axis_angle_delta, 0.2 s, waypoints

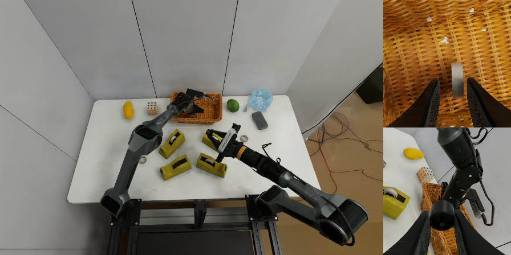R 234 -87 272, 69 70 -20, 62 -41 67, 23. L 503 -4 68, 39 -12 -91, -32 -95 -1, 27. Camera -154 -1 974, 52 0 -86, -4 -100 -2

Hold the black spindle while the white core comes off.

right position: 0.0 0.0 0.0; gripper: 0.0
left position: -0.7 0.1 3.0; rotation: -0.55 -0.74 -0.39 0.2; gripper: 2.8
